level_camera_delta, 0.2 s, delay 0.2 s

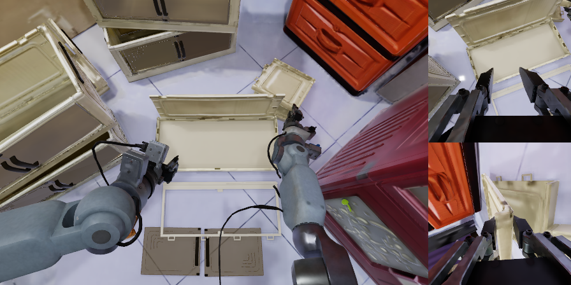R 302 922 402, 22 53 82, -29 84 -46, 24. L -123 683 158, 19 82 54, 94 0 -33, 39. Camera 1016, 0 96 27, 100 0 0

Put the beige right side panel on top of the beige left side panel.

R501514496495500503476 L500500500500500500501
